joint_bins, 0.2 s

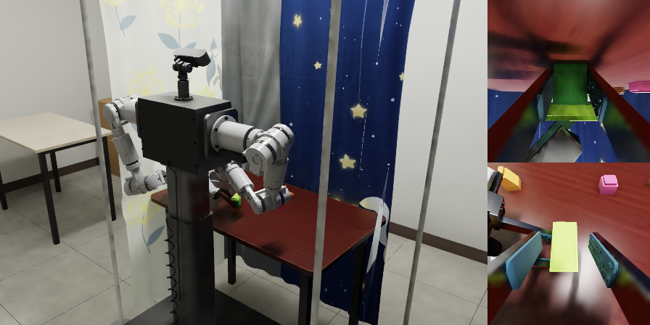R joints -72 110 23 -89 -23 84 46, 357 66 68, 66 24 -71, 35 -94 0, 51. L joints 81 108 64 84 -35 -89 96, 360 81 16, 29 -78 -56, 94 34 1, 31. Camera -1032 -1150 895, 72 61 -34, 64 -76 0

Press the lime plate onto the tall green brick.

135 129 125 125 134 136 131 140 128 128 128 128 128 128 128 0
